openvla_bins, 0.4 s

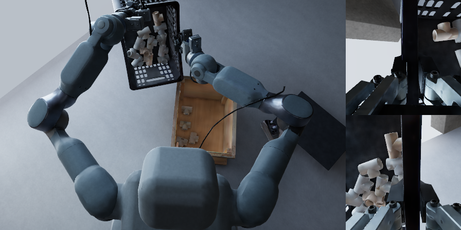R 15 -353 1251, -33 -59 73, 94 -27 21, 15. L -124 -442 1134, 29 -57 77, 9 82 57, 11. Camera 1585, -1 -32 -95

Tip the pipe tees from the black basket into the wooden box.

156 110 118 153 137 131 0 152 122 116 153 139 130 0
